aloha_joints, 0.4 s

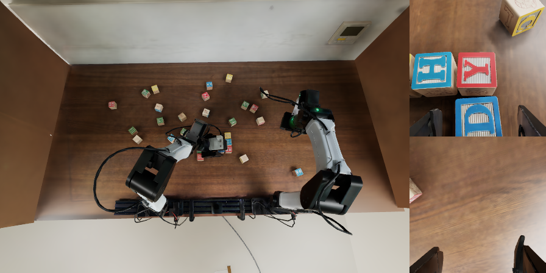R joints -10 91 71 -57 2 10, 331 -318 130, 22 -8 -97, -30 -95 1, 55. L joints -29 104 45 -3 40 51, 256 -21 30, 0 -74 -67, -100 -2 2, 54. Camera 38 53 933, 30 0 -95, -1 -100 0
[-0.515, 1.809, 0.784, -0.044, 0.695, 0.898, 0.55, -0.182, 1.592, 1.239, -0.986, 0.036, 0.172, 0.55]

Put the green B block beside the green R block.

[-0.510, 1.780, 0.817, -0.067, 0.706, 0.898, 0.56, -0.182, 1.592, 1.239, -0.986, 0.036, 0.172, 0.56]
